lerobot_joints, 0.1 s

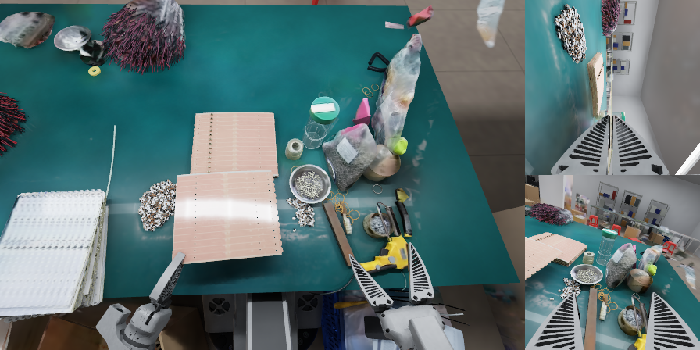R joints -156 6 5 -167 -20 -25 18, 353 -252 177, 91 2 -41, 14 -95 28, 119. L joints 140 15 -20 -115 -102 33 -29, 359 224 103, 91 -41 -2, 2 2 100, 3. Camera 332 32 728, 37 -3 -93, -3 -100 2
{"right_j1.pos": -156.5, "right_j2.pos": 5.8, "right_j3.pos": 5.2, "right_j4.pos": -167.1, "right_j5.pos": -19.8, "right_j6.pos": -24.7, "right_j7.pos": 17.6, "right_grip.pos": 99, "left_j1.pos": 140.0, "left_j2.pos": 15.1, "left_j3.pos": -19.5, "left_j4.pos": -115.3, "left_j5.pos": -101.6, "left_j6.pos": 33.0, "left_j7.pos": -28.7, "left_grip.pos": 3}

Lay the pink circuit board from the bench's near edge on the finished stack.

{"right_j1.pos": -156.5, "right_j2.pos": 5.8, "right_j3.pos": 5.2, "right_j4.pos": -167.1, "right_j5.pos": -19.8, "right_j6.pos": -24.7, "right_j7.pos": 17.6, "right_grip.pos": 99, "left_j1.pos": 136.0, "left_j2.pos": 13.2, "left_j3.pos": -17.2, "left_j4.pos": -116.8, "left_j5.pos": -102.3, "left_j6.pos": 30.4, "left_j7.pos": -22.7, "left_grip.pos": 0}
